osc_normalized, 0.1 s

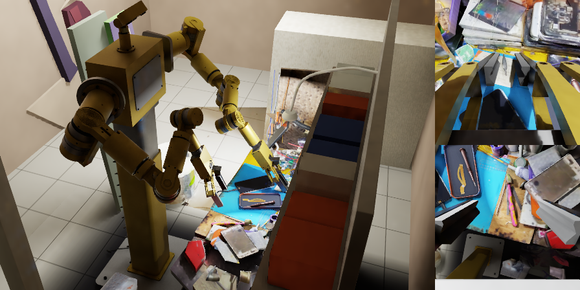R 425 -206 128, 43 7 -90, 17 -99 0, 87. L 607 70 26, 56 6 -82, 10 -100 0, 25. Camera 860 -1475 1290, -28 78 -56, 94 34 0

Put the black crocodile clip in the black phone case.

[0.000, 0.000, 0.000, 0.000, 0.000, 0.000, -0.93, 0.005, 0.005, -0.006, 0.000, 0.000, 0.000, 0.44]
